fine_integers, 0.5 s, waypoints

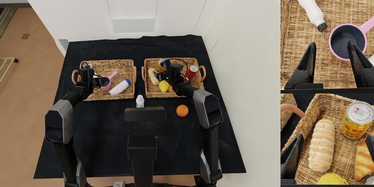R 586 -146 133, 83 30 -47, 33 -94 -1, 93. L 539 265 134, 72 6 -69, 8 -100 0, 50. Camera 50 9 884, 45 -2 -89, -5 -100 -1
58563,-14624,13313,-25178,-4260,-15037,9282,53897,26528,13352,-28582,-1103,-12208,4978

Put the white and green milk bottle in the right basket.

41387,-3453,16679,-25230,-8555,-11033,9400,53909,26534,13346,-28581,-1097,-12213,5003
